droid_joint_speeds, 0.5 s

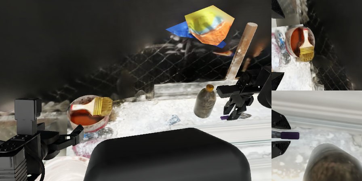R joints -50 -49 42 -58 22 -7 83, 531 -430 21, 2 11 -99, 100 9 3, 28. L joints -1 48 20 -153 131 64 82, 373 226 269, 81 -12 -58, -16 -99 -2, 108. Camera 6 19 771, 70 -3 -71, -8 -100 -4

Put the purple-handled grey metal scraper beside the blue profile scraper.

[-0.07, 0.05, 0.02, 0.12, 0.02, -0.06, -0.01, 0.75, 0.00, 0.00, 0.00, 0.00, 0.00, 0.00, 0.00, 0.00]
